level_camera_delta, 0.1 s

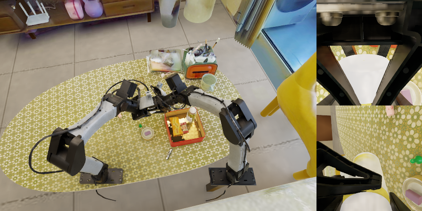R -50 825 437, -86 47 -21, 44 88 19, 41. L -60 828 435, 57 79 22, 26 8 -96, 41. Camera 977, -1 87 49, 100 1 0

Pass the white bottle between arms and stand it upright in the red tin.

R500500500500500500486 L500500500500500500490
